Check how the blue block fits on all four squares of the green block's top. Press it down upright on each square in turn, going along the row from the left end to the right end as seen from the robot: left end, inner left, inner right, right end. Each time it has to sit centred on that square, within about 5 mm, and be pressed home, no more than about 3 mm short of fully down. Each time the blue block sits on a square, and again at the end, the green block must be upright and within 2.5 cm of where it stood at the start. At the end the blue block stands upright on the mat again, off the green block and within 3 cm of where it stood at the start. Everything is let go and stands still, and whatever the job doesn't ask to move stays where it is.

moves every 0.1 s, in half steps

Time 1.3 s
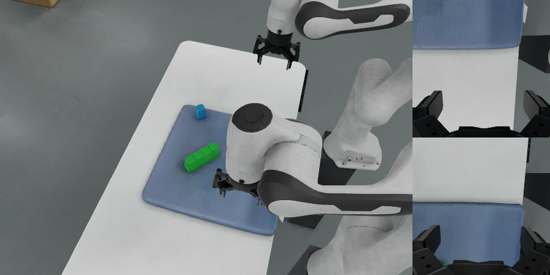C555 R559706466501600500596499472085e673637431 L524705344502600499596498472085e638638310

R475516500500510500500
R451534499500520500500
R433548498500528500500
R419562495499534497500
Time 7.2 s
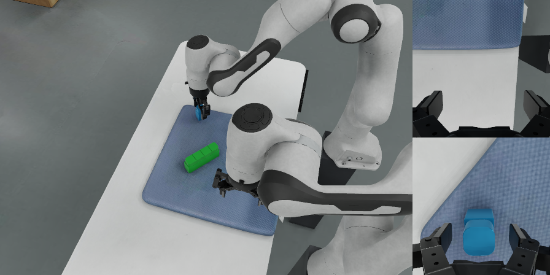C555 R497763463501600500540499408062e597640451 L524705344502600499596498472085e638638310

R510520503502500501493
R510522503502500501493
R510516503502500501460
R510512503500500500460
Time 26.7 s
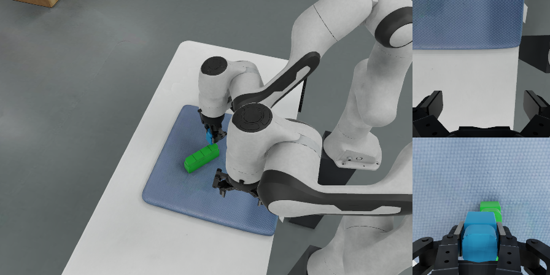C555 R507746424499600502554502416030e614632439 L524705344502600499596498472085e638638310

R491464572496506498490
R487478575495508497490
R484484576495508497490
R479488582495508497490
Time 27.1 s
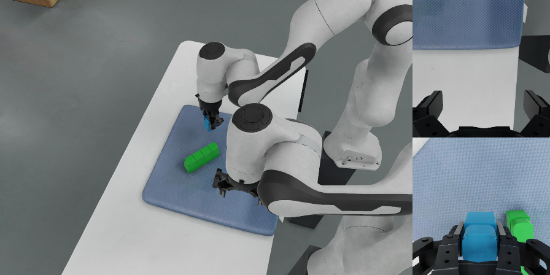C555 R505744436499600502549503413030e614632441 L524705344502600499596498472085e638638310

R473492583495508497490
R469494579495508497490
R466498580495508497490
R465502581495508497490
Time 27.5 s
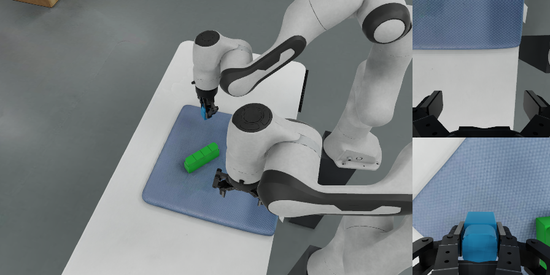C555 R502746450499600502544502410030e611633444 L524705344502600499596498472085e638638310

R466504580495508497490
R469522570495506497490
R471542559496504498490
R475538539
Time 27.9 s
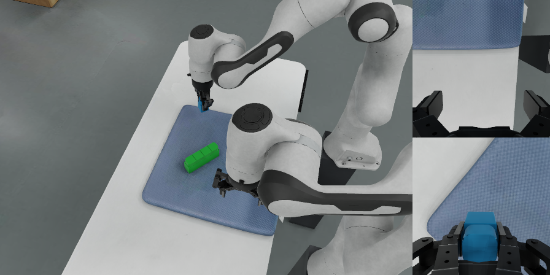C555 R499751461500600501540501408030e605635447 L524705344502600499596498472085e638638310

R478548520
R482546508
R485540503
R488528505
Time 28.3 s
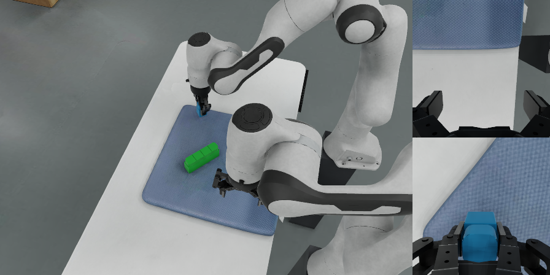C555 R498760463501600500539500408030e600638449 L524705344502600499596498472085e638638310

R491520504
R493514505
R493510505
R494504506
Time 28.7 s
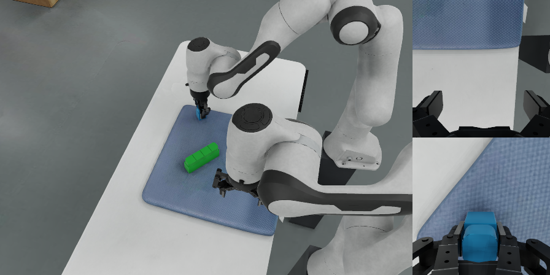C555 R497765463501600500539499408030e597640450 L524705344502600499596498472085e638638310

R494504506
R495504504
R495504504
R495506504
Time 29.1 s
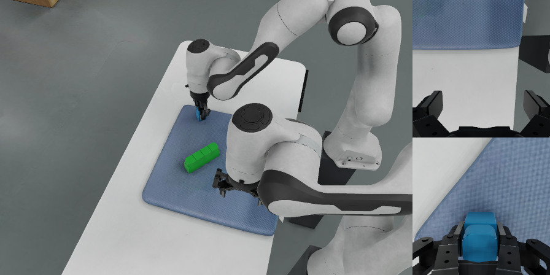C555 R497766463501600499539499408030e596640450 L524705344502600499596498472085e638638310

R497506505
R495506504
R497504505
R497504505
R495504504
R497504505
R497504505
R497504505
R497504505
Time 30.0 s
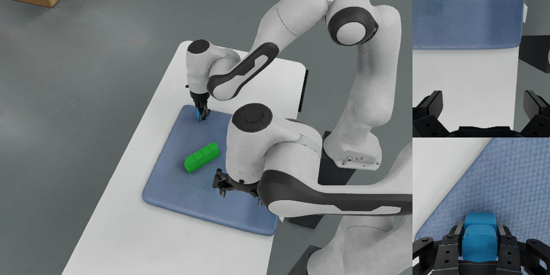C555 R497767463501600499539499408030e596641450 L524705344502600499596498472085e638638310

R497504505502496501526
R497504505502496501526
R497504505502496501526
R497502505502496501520
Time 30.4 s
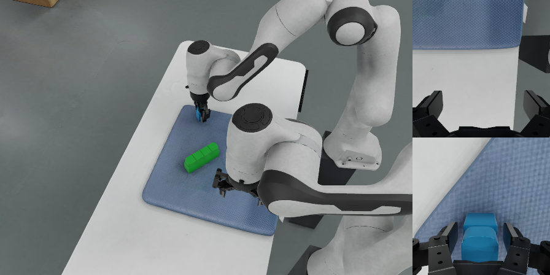C555 R497768463501600499539499408053e595641450 L524705344502600499596498472085e638638310

R497496505502496501507
R497490505
R496488503
R497488501
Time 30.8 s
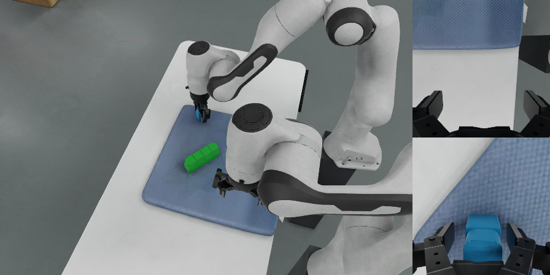C555 R497768463500600500540500408056e595641451 L524705344502600499596498472085e638638310

R498488499
R498490499
R500490500
R500490500
R501462498500500500518
R501432498500500500518
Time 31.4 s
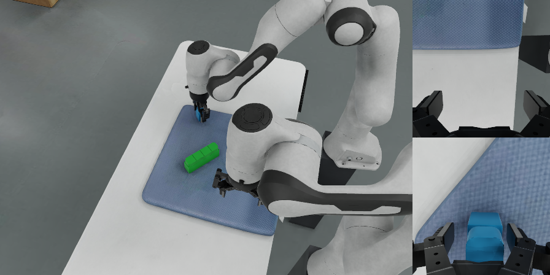C555 R496767463500600500541500409063e596641450 L524705344502600499596498472085e638638310

R503388499501500498523
R506354497499500497511
R509332496499500497510
R511326492498502499506
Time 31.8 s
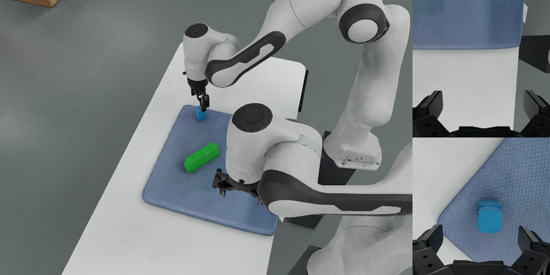C555 R495748465500600502541502409082e602637448 L524705344502600499596498472085e638638310

R511376488496502498505
R512430486
R509480484495500497500
R507506483493500496500
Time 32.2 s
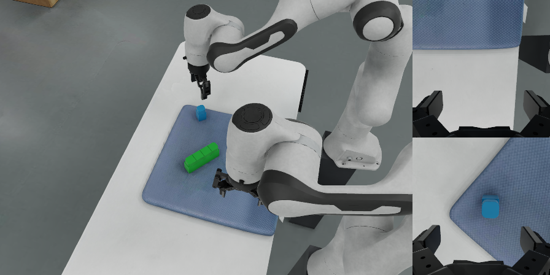C555 R496735465499600503541504409085e609634447 L524705344502600499596498472085e638638310

R507512483493500496500
R506510485493502496500
R506506485493502496500
R506506485493502496500
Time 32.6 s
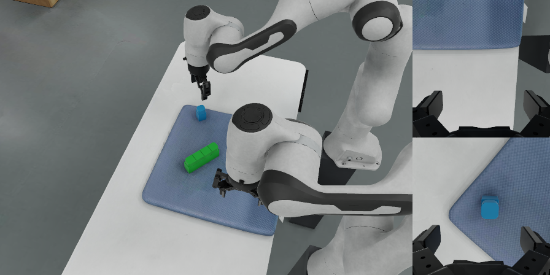C555 R496736465499600503541503409085e609634447 L524705344502600499596498472085e638638310

R506504485493502496500
R506504485493502496500
R506504485493502496500
R506504485493502496500
R504504484493502496500
R503504486492502498500
R500502487
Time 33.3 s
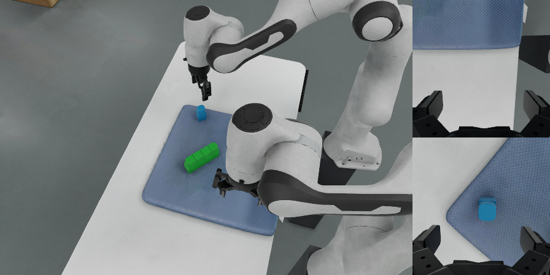C555 R497736464500600502540502409085e609634447 L524705344502600499596498472085e638638310

R498502490
R498502490
R498502490
R498502490
R498502490
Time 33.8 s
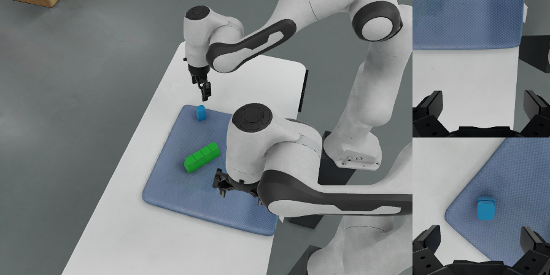C555 R496736464500600501540501408085e608634447 L524705344502600499596498472085e638638310

R499502493
R500500496
hold
hold
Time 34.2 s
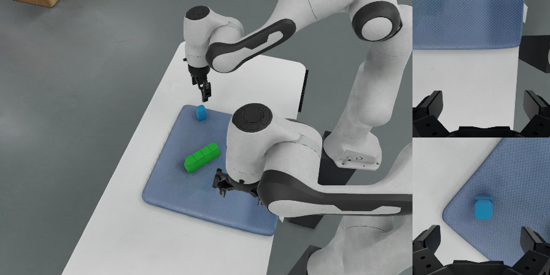C555 R497736463500600500540500408085e608634447 L524705344502600499596498472085e638638310

hold
hold
hold
hold
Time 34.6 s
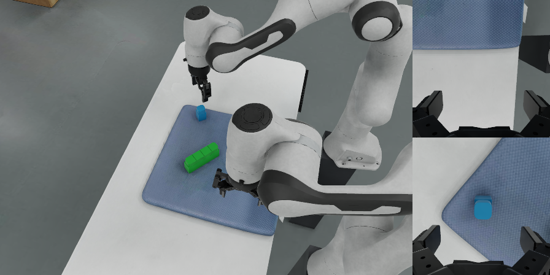C555 R497736463500600500540500408085e608634447 L524705344502600499596498472085e638638310

hold
hold
hold
hold
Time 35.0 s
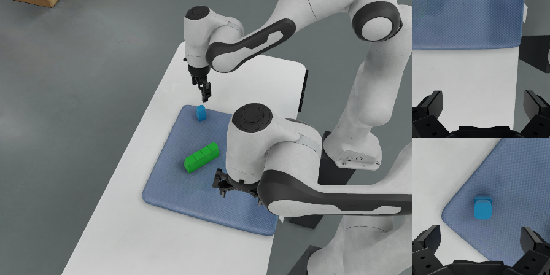C555 R497736463500600500540499408085e608634447 L524705344502600499596498472085e638638310

hold
hold
hold
hold
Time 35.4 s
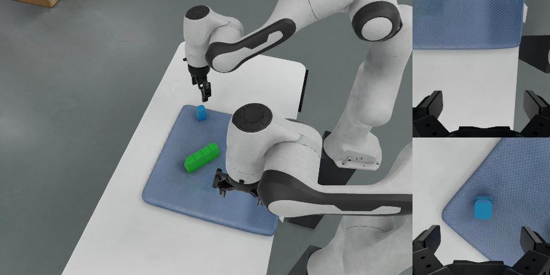C555 R496736463500600500540499408085e608634447 L524705344502600499596498472085e638638310

done
